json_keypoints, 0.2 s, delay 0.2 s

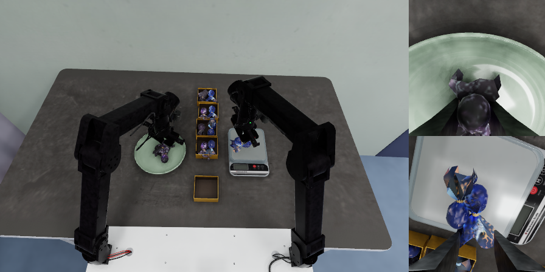R 369 -142 105, -3 0 -100, -95 -32 3, 32. L 384 142 34, -1 1 -100, -50 -86 0, 27. Camera -105 -11 827, 55 0 -83, 1 -100 0
{"right": {"points": [372.0, -141.8, 224.9, 393.4, -133.5, 104.3, 343.8, -150.5, 105.7]}, "left": {"points": [385.6, 141.6, 154.0, 372.3, 122.2, 34.0, 395.9, 162.6, 34.0]}}

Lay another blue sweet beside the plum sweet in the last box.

{"right": {"points": [369.0, -123.4, 203.9, 390.1, -113.8, 83.4, 343.2, -133.5, 84.4]}, "left": {"points": [385.5, 140.5, 185.8, 375.3, 125.2, 65.8, 392.9, 157.1, 65.8]}}
